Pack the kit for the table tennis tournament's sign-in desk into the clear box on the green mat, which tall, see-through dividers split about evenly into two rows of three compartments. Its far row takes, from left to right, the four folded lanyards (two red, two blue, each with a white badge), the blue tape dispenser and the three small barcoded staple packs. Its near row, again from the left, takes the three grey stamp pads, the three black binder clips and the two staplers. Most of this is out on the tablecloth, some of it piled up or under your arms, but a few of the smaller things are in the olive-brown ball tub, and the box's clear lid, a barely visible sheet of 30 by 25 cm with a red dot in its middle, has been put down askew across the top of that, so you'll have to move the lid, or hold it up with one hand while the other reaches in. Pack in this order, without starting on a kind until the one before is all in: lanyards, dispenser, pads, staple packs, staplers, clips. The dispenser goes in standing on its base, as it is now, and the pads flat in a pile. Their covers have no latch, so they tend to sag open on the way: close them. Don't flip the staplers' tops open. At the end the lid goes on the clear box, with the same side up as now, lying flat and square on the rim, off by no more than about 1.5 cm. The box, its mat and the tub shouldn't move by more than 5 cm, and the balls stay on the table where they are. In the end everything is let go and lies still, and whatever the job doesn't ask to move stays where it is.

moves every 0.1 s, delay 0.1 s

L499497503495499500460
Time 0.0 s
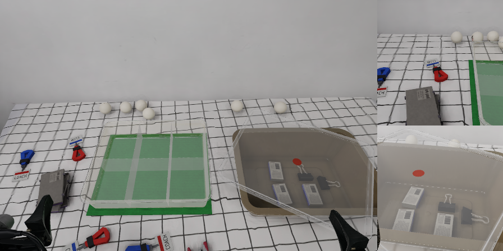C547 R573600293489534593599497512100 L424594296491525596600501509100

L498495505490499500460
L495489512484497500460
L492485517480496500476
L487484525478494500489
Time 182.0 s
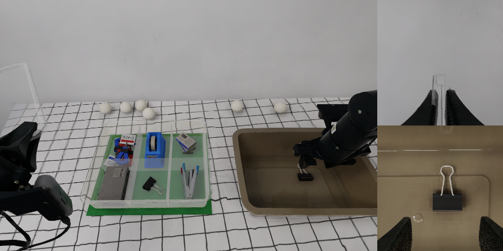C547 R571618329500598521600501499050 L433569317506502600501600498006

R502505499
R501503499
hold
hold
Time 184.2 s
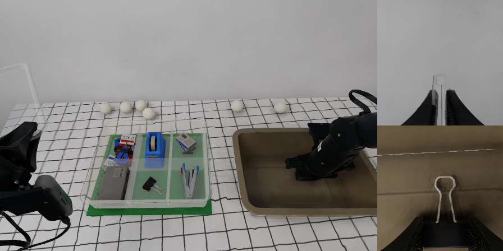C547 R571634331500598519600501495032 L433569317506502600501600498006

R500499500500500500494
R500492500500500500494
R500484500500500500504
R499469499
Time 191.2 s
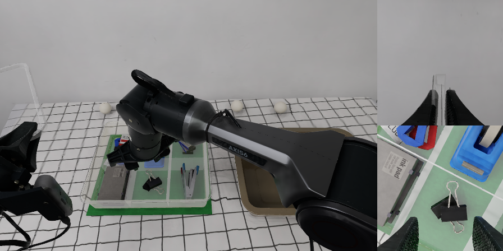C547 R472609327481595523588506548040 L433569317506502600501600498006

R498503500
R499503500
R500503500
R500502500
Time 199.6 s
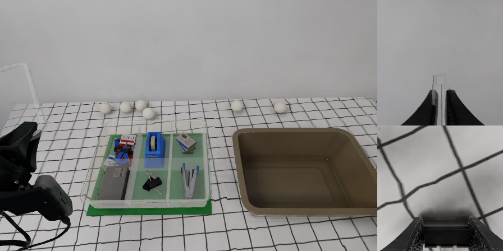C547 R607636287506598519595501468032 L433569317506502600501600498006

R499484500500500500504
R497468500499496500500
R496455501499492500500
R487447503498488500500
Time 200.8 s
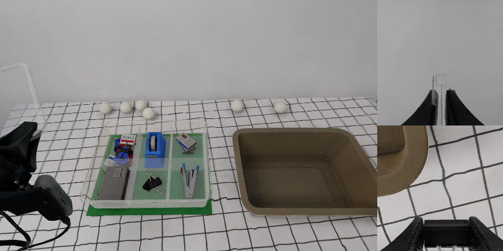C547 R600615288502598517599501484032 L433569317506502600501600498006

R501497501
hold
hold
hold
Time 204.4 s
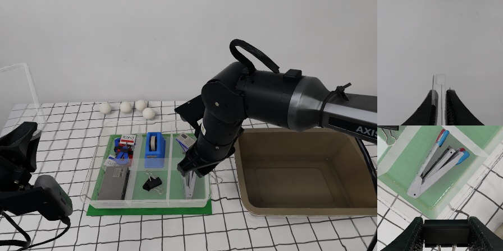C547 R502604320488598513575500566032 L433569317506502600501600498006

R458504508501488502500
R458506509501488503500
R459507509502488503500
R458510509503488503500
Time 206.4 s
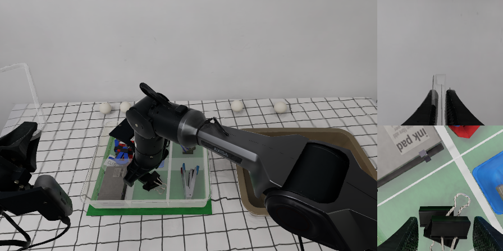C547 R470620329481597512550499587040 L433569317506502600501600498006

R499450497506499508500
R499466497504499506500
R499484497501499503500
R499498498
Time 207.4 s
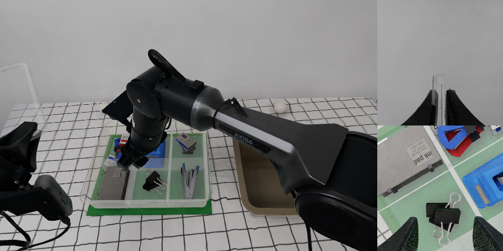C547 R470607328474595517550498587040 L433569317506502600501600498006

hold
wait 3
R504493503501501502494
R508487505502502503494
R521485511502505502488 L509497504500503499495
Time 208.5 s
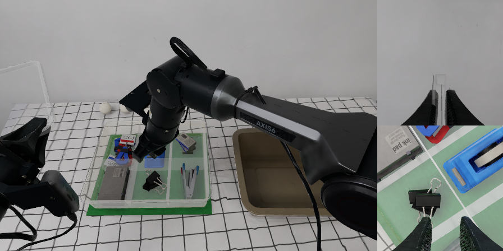C547 R480604332476595518556499583016 L439568320513503599504600497006

R535492519501508501491 L537495514499511495495
R536492521502508502493 L537497513498510495495
R537492521502508502495 L539499512498510496495
R535493520502507502500 L538500511497510496495
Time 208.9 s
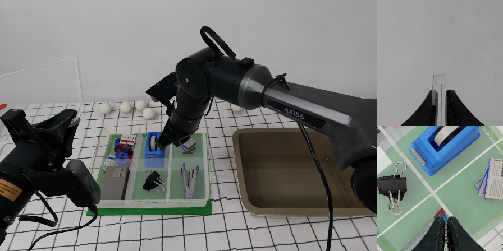C547 R492604338477595520563499578000 L452568324526505596509599492006

R535493520502508502500 L540502509497510497495
R537494520502508502500 L542504507497509497495
R535494519502508502500 L540505506497508498495
R536493520502507502500 L539508504497508498495
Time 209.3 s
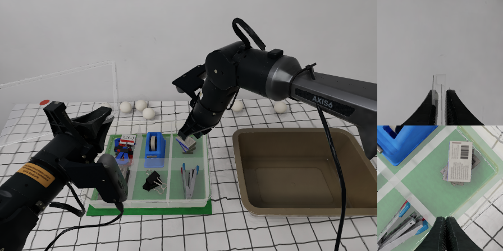C547 R504604344478595522569499572000 L466572327537511592510598485006

R537493520502508502500 L540509502497508499495
R536493519502507502500 L539510500497507499495
R537493519502508502500 L539512498497507500495
R537494520502508502500 L539513496497506500495
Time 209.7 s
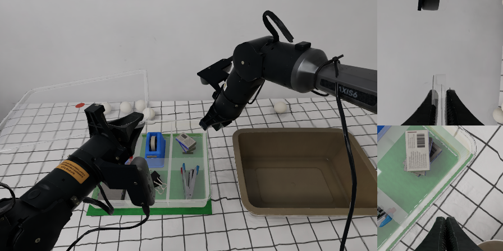C547 R516604350479595525575499566000 L478576327545515588509597479006

R535494519502507502500 L537513495498506500495
R535494518502507502500 L536516493498506501495
R534493518502507502500 L536518491498506502495
R532493516502507501500 L534518490498505502495
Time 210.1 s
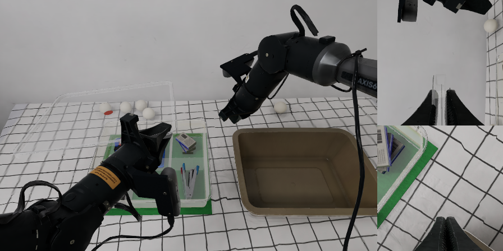C547 R527604355480594527580500560000 L491582324551519584506596474006

R526494514502505501500 L530518489498504502495
R519494511502504501500 L525518490498504501495
R514494508502503501500 L521516490499503501495
R511495507502503501500 L518514492500503501495
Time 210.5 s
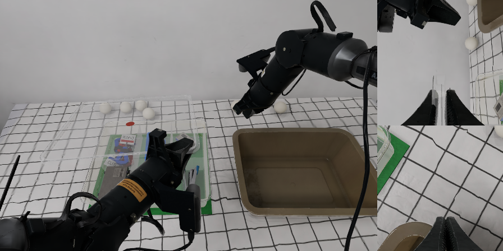C547 R534604359481594528583500556000 L499590321554524581501596471006

R509495506502502501500 L514508494
R506495504 L509507495500501500495
R504495503 L507506496
R503496502 L506507496500501499495
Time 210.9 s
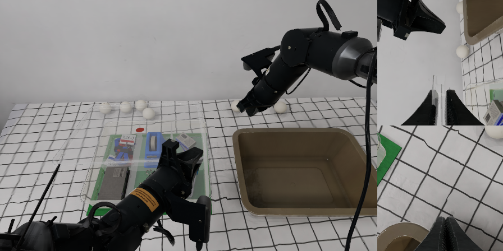C547 R536604360481594529583500555000 L503593319556525579499596471006

R502496501 L506507496
R502496501 L505506496500502499495
R503495502 L505507495
R502496502 L504508495
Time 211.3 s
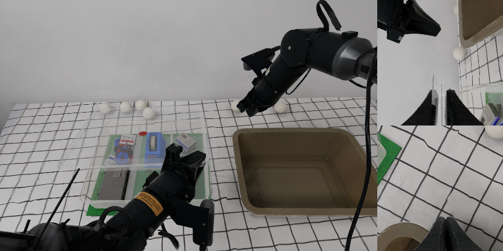C547 R536604360481594529583500555000 L504595319556524579501596470006

R502496501 L504506495
R500496501 L502504495
R500498500 L502502496
L501502496
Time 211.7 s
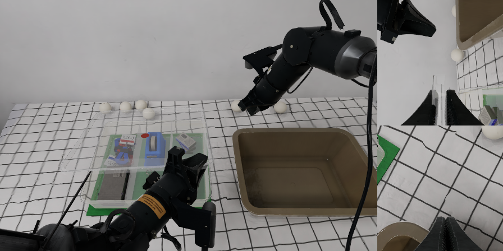C547 R536603360480593530584500555000 L504596319556524579501596471006

L501502496
L501502496
L501501496
L501501498
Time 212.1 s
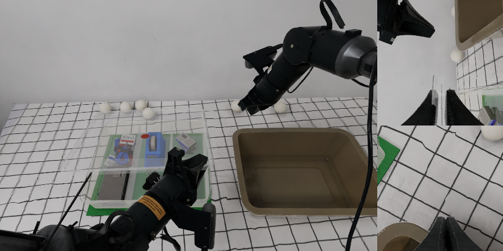C547 R536603360480593530584500555000 L505597318556524579500596471006

hold
hold
hold
hold
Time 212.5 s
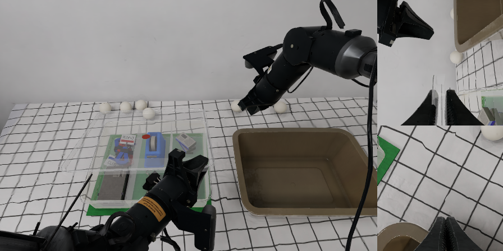C547 R536603360480593530584500555000 L505597318557524579500596471006

R488500501 L500504500
R476499502 L500509499
R465499503 L500512498500501500495
R457502501 L500512498
R463505500 L500510499
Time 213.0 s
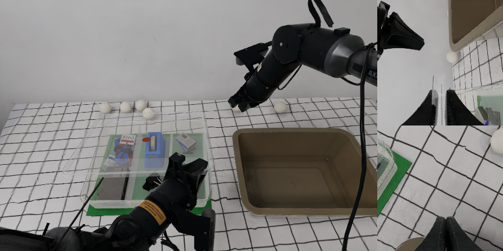C547 R527601362479592532584500555000 L505600317557525578499596471006

R463506500 L500507500
R461507500 L499505500
R464507500 L499504500500501500495
R465516500 L499507499498501500515
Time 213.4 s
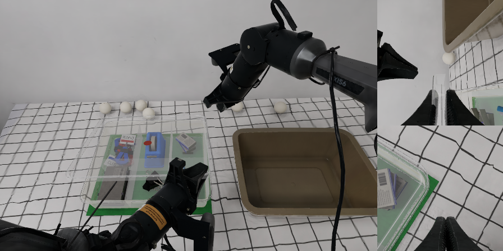C547 R514602362479593531584501555000 L505603317558524578499596471006

R466523501 L500511499496500500515
R471524501 L499512499495499499511
R481532501 L498515500493499499517
R490538501 L497517501492499499516
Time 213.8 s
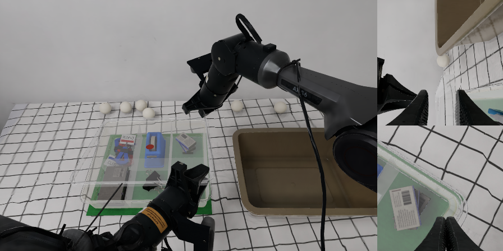C547 R504608362480593530583501555000 L505605316559527576499595468028

R495535502 L498520500491499499514
R498531502 L497523498490499500507
R499520501 L497519496490499500500
R499511501 L497514494490498500500
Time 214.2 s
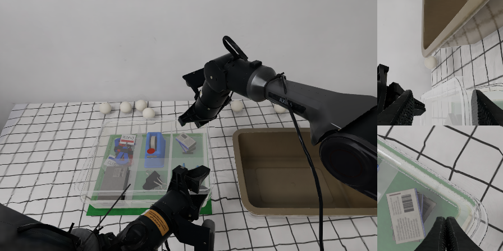C547 R503616362479593530584501555000 L506610315560532574499592461042

R500509500 L497509493490498500500
R501508499 L496505492490498500500
R501508499 L497501490492498500500
R500508499 L497500489494498499500
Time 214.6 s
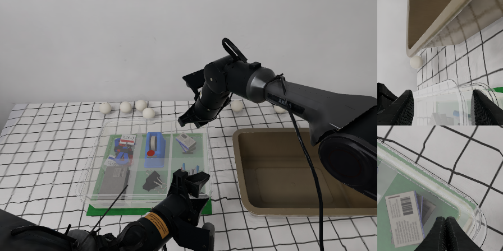C547 R503617363479593531584500555000 L506612312559538571498589455042

R501507499 L497502489496498499500
R501507499 L496504489497498499500
R501506499 L496504489498498499500
R501505499 L497504489498498499500
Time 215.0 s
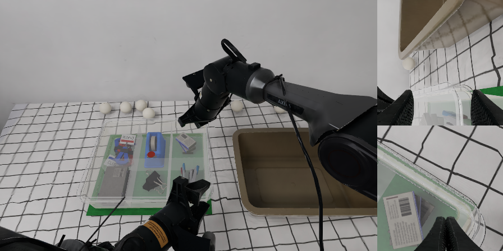C547 R503617363480593531584500555000 L506613308560539570497588453042

R501498499 L497502487498497499500
R501493499 L496503485498497499500
R503482498 L495491484500497500500
R505471497 L494477485503497500500
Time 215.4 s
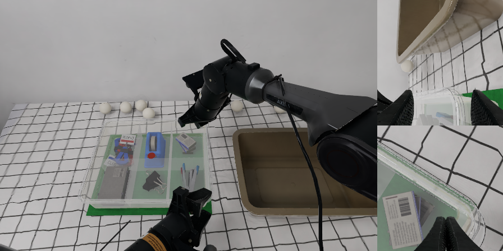C547 R503617363481594530584500554000 L506613303560538570498588453042

R514460495500500501535 L494462489508497500500
R521452494502500502535 L493456492511497501500
R526451494503499502523 L494459495511497501500
R527456494502499502500 L496461497510498500500
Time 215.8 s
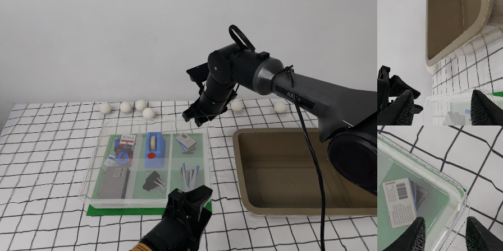C547 R509608361482594530584499554034 L505599299559529575498594466042

R517470495 L498475499506498499500
R508480496 L499487500
R502486497 L499495501
R500488497 L499497501
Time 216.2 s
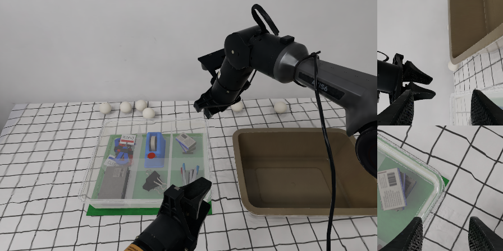C547 R513603360482594529584499554034 L505593299559524577498596472042

R500487498 L500498501
R500486498
R500488499
R501492500
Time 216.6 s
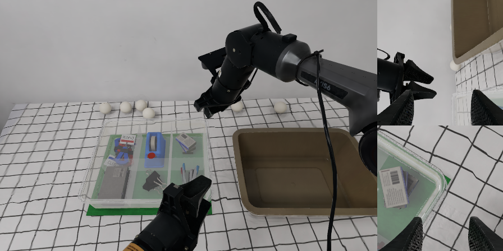C547 R513601360481594529584500555034 L505592299558523578499596472042

R501496500
hold
hold
hold
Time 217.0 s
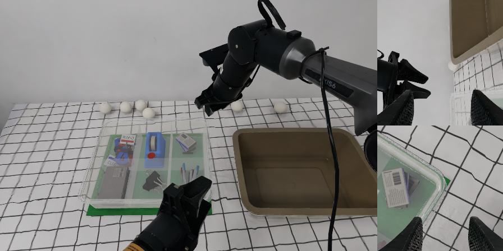C547 R513600360481593530584500555034 L505592299559524577499596471042

hold
hold
hold
hold
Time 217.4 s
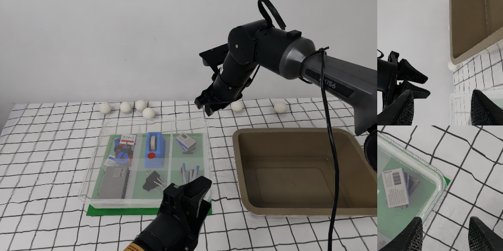C547 R513600360481593530584500555034 L505592299559524577499596471042

hold
hold
hold
hold
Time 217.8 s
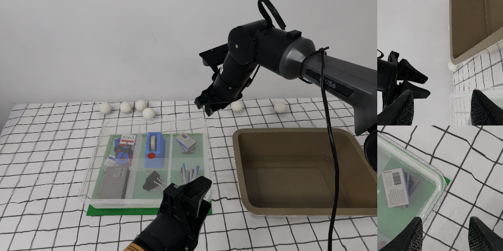C547 R513600360481593530584500555034 L505592299559524577499596471042

hold
hold
hold
hold
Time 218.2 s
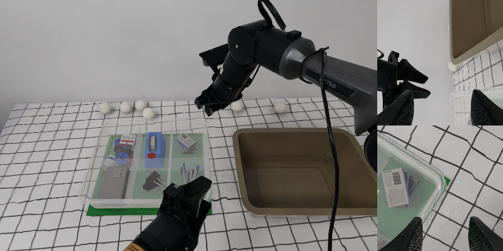C547 R513600360481593530584500555034 L505592299559524577499596471042

done
